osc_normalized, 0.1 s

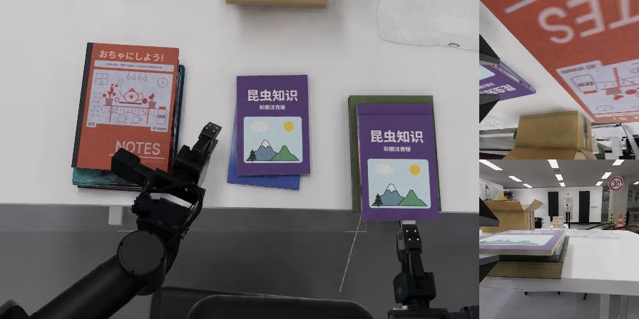R 266 -271 61, 98 10 -18, -18 -2 -98, 31. L 422 112 67, 82 -29 -49, 47 -17 87, 31. Camera 138 31 1152, 22 2 -98, 9 -100 0

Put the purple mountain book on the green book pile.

[0.018, -0.002, 0.001, 0.002, -0.005, -0.004, 0.41, 0.000, 0.000, 0.000, 0.000, 0.000, 0.000, 0.40]
